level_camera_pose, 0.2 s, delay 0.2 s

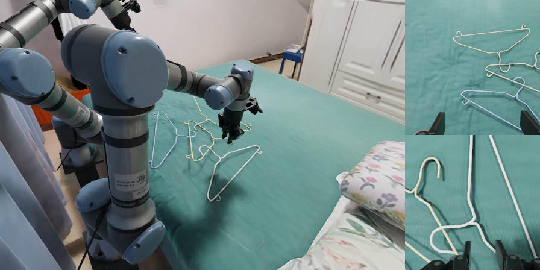R 102 590 834, -10 98 15, 53 18 -83, 33. L -280 313 1145, 39 88 27, 54 1 -84, 88. Camera 745, 0 57 82, 100 0 0
R526648458490598515553518417033 L430578536539588527554501416088

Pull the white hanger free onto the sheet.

R528660469481597514552522418033
